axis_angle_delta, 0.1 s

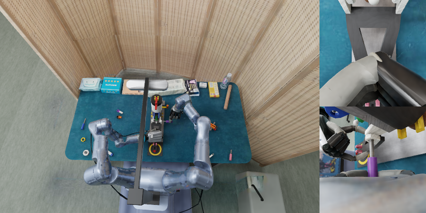R 419 -97 113, -65 50 -57, 65 -3 -76, 16, tips -8 104 113, -23 116 143, -29 85 92, -45 83 82, -60 78 70. L 329 2 63, 40 1 -92, -1 -100 -1, 56, tips -1 85 126, 15 131 146, 19 65 66, 34 65 59, 50 71 53. Camera -83 -48 1322, 46 2 -89, 5 -100 0

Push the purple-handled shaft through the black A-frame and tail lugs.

right position: 0.0 0.5 0.0; rotation: 0.18 -0.98 -0.02 4.6; gripper: 0.0; thumb: 0.0 0.0 0.0; index: 0.0 -0.1 0.0
left position: 0.1 0.1 -0.1; rotation: -0.50 -0.26 -0.83 1.5; gripper: 1.1; thumb: 0.0 0.0 0.0; index: 0.0 0.0 0.0; middle: 0.0 0.0 0.0; little: 0.0 0.0 0.0
